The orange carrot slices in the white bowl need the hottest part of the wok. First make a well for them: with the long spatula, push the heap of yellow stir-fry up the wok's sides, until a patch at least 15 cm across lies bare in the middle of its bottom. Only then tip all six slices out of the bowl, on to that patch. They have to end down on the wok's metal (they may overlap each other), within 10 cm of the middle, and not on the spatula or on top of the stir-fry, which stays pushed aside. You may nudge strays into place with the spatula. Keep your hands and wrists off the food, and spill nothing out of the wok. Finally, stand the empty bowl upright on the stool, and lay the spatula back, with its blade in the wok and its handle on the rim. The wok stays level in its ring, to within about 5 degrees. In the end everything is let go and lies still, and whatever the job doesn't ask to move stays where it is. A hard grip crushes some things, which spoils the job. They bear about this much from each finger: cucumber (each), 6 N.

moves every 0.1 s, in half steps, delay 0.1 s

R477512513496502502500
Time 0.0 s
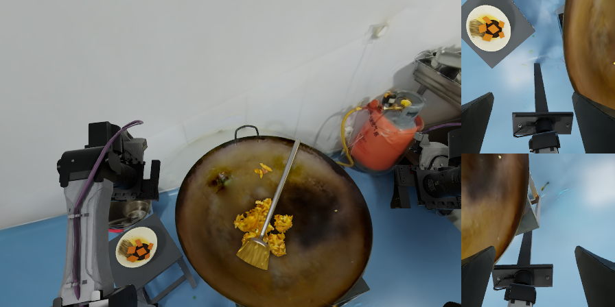C547 R613640332505587548600498493087 L437641340503588547600498498087

R453526528495506507500
R438534539493508509500
R435540544491512509495
R435540544491516509495
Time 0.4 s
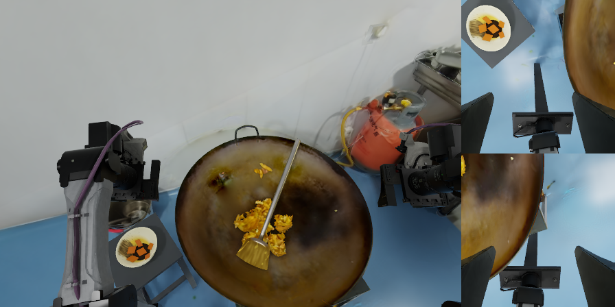C547 R605645336501589545600502494086 L437641340503588547600498498087

R434538542491518509500
R434536542493518511500
R433536544493518511500
R433536544493518509500
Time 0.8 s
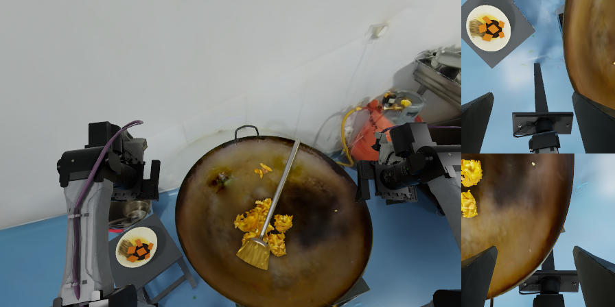C547 R594651343499591541599506489083 L437641340503588547600498498087

R433538544491516509495
R431534548493516509495
R431526550497516510500
R428518555501516510500
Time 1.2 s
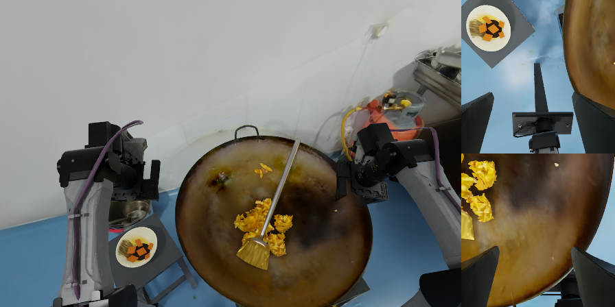C547 R583660348497595532598508483079 L437641340503588547600498498087

R428516555501516512500
R428516555501516512500
R426520553499516512494
R422522553499514512494
